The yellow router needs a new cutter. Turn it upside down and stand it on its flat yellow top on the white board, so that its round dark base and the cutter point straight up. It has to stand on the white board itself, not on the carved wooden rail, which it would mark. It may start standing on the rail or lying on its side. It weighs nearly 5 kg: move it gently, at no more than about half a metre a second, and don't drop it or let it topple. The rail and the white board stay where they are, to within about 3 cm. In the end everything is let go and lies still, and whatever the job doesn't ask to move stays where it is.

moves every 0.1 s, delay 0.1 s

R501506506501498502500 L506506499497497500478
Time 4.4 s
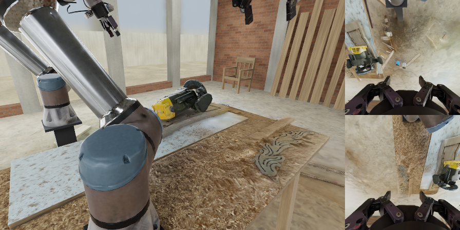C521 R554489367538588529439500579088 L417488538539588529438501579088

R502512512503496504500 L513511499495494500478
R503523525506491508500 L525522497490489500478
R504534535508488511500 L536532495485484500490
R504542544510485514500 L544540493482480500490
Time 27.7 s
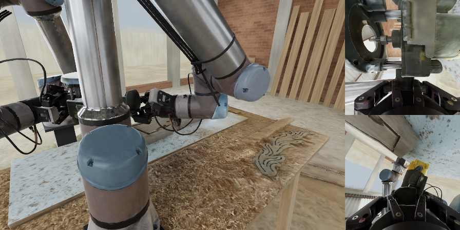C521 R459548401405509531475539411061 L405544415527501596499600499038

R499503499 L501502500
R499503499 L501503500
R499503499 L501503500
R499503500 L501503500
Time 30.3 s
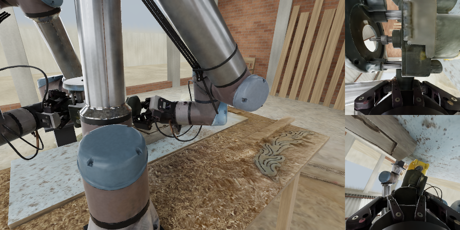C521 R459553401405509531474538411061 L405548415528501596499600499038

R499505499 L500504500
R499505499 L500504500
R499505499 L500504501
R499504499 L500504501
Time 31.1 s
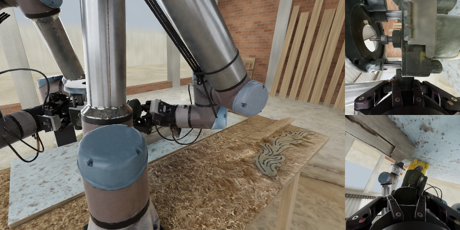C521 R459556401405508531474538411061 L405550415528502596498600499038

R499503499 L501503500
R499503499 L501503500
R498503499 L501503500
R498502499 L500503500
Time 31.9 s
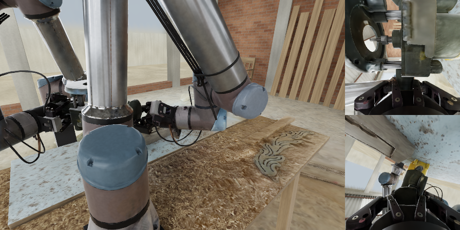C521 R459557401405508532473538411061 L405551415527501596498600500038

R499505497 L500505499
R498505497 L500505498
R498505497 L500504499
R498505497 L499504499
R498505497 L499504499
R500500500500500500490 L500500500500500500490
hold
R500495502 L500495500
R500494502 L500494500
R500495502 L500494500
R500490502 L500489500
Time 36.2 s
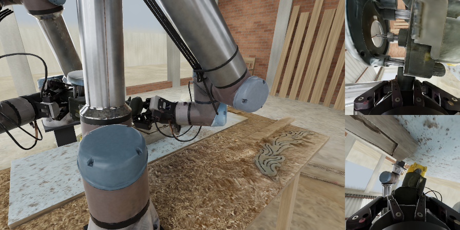C521 R459553402406508532473538411061 L406540415527500596498600500039

R499503499
R500502499
R500502499
hold
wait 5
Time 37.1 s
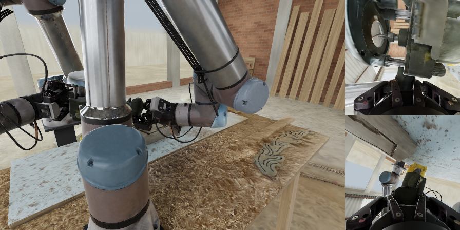C521 R459554402406508532473537411061 L406540415528501596498600500039

R499501500 L500500500
R499502500 L501501500
L501502500
L502502500
R499501500 L502502500
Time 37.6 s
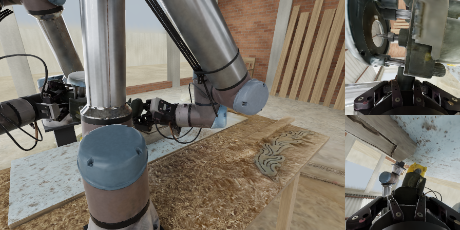C521 R459555402405508532473538411061 L406541415527501596498600500039

L502501500
hold
R499500500
R500500500
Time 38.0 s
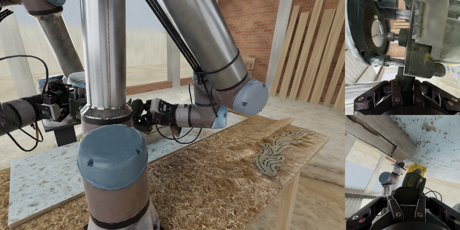C521 R459555402406508532473538411061 L406541415527500596498600500039

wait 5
R499500500 L501500500
R500501500 L501501500
hold
L501501500
R500501500 L501501500
hold
hold
R500500500
hold
hold
hold
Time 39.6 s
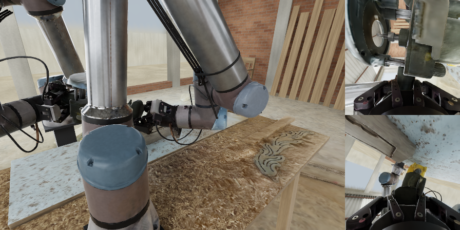C521 R459556401405508532473537411061 L406542415527501596498600500039

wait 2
R500500500 L501501501
R501501500 L501502501
L501502501
R501501500 L501502501
R500501500
hold
L501500500
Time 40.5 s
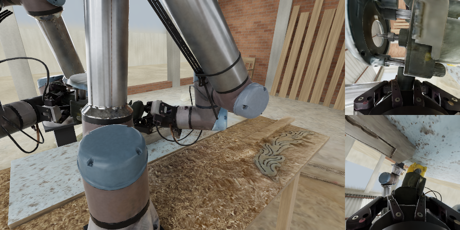C521 R460557401405508532473538411061 L407543415528501596498600500039

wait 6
R500499500500500499490 L500502500500500498490
R500498500499500497490 L500504500500500497490
R501497500499500495490 L499507500499500495490
R501497500499500494490 L499508501499500494490
R501496500499500494490 L499509501499500494490
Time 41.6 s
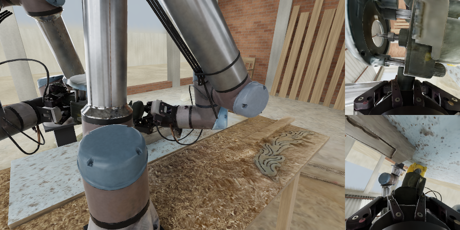C521 R460557401406510532474538411061 L407544415527500596500600500039

R501497500499500495490 L499507501499500495490
R501497500499500496490 L498506501499500495490
R500497500499500496490 L498506500499500495490
R500497500499500496490 L498506500499500495490
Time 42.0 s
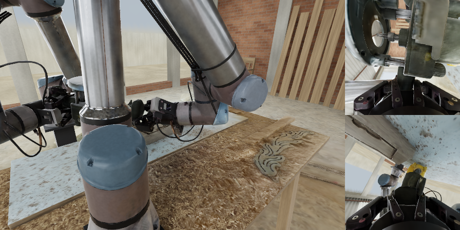C521 R460556401406514532476538411061 L406546415528500596505600499039

R500497500499500496490 L498506500499500495490
R500497500499500496490 L499505500500500496490
R500498500499500496490 L499504500500500496490
R500498500500500496490 L499504500500500497490
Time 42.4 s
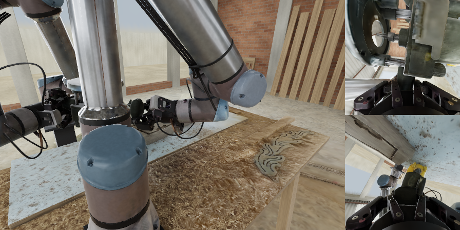C521 R460556401407517531477538410061 L406547415528500596508600498039

R500498501500500497490 L499504501500500497490
R500498501500500497490 L499503501
R500498501 L499503501500500497490
R500499501 L500503500
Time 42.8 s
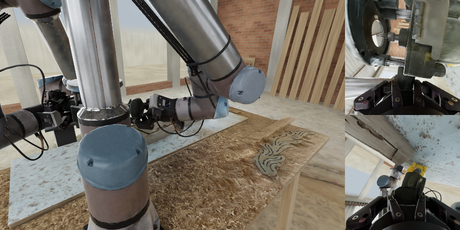C521 R460555401407520531478539410061 L406548415528499596511599498039

R500500500 L500504500
R500501500 L500504500
L500503500
R500502501 L500502500
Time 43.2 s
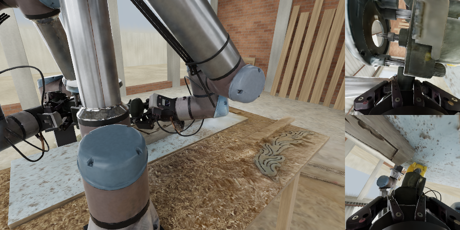C521 R460556401407521531479539410061 L406549415528499596512599498039

R500502501 L500502500
R500503501 L500503500
R500502501 L500502500
hold
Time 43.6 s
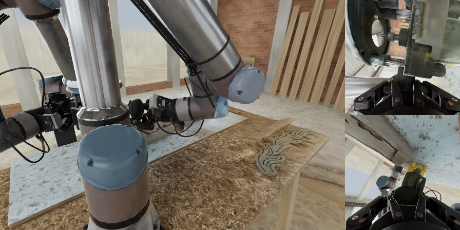C521 R460556401407521531479539410061 L406550415528499596512599498039

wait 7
R500500501 L500500501
R500501501 L500501501
hold
L500502500
R500502500 L500502500
L500502500
hold
hold
hold
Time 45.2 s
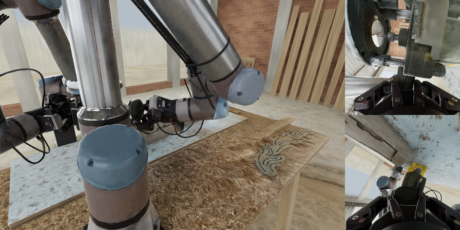C521 R460557401407520531478539410061 L406551415528498596512599498039

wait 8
R500501500 L500501500
R500500500 L499500500
hold
hold
hold
R501500499
hold
hold
hold
hold
R501501499500500499528 L499500500499500500527
R501501500500500499528 L499500500499500500527
R501501500500500499528 L499500500500500500527
R501501500500500499528 L499500500500500500527
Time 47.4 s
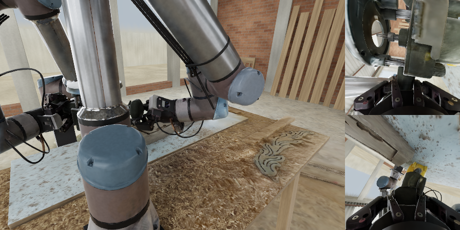C521 R460557401407520531478539410062 L406551415528499596512599498041

R501500500500500499524 L500500500500500500524
R501500500500500499508 L501501500500500500509
hold
hold
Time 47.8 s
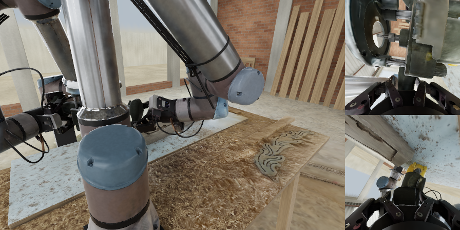C521 R460557401407521531478538410088 L406551415528499596513599498066

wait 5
R504499499 L498500496
R508498498 L497500492
R516496495 L494500483
R523495492 L492499475
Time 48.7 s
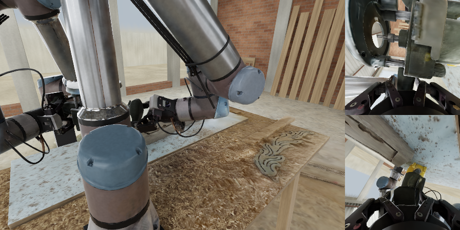C521 R461557401407522531479539410088 L406551415528499596513599498066

R532492489 L489498465
R539489487 L487497458
R542481486 L486490455
R544473485 L486483454
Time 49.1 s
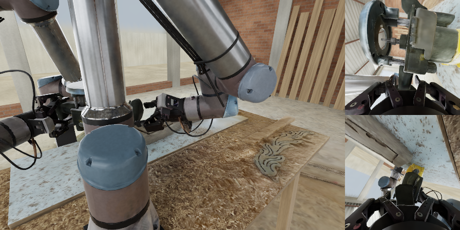C521 R468555399408522531479539410088 L404551407528499596513599498066

R538472487 L488480460
R532473489 L489480466
R522480492 L492485477
R514487495 L495490486
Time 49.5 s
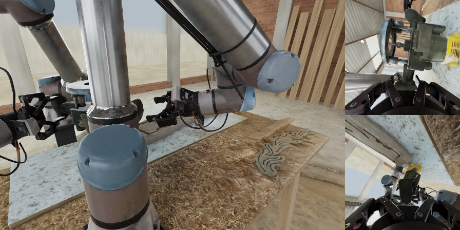C521 R478549396407521531479538410088 L401547398528499596513599498066

R507492497 L496494492
R504496499 L498497496
R502498499 L498498498
L499499499
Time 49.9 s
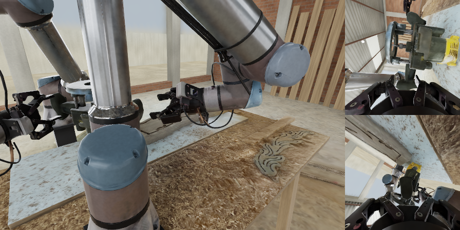C521 R480546395407521531479538410088 L400545395528499596513599498066

L499499499
hold
hold
hold
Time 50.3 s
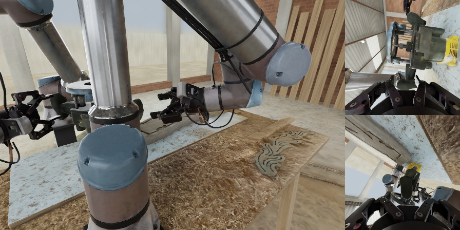C521 R480546395407521531479539410088 L400545395528499596513599498066

hold
hold
hold
hold
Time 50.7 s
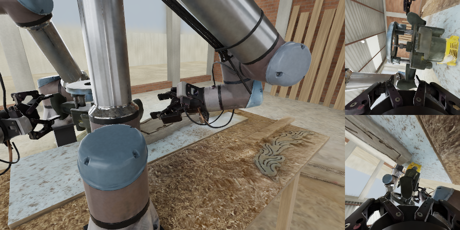C521 R480546395407521531479539410088 L400545395528499596513599498066

hold
hold
hold
hold
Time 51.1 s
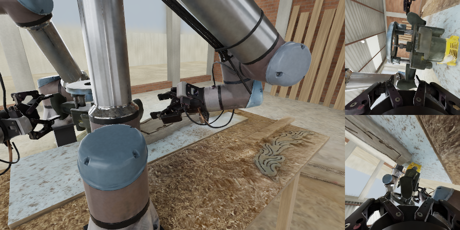C521 R480546395407521531479539410088 L400545395528499596513599498066

done
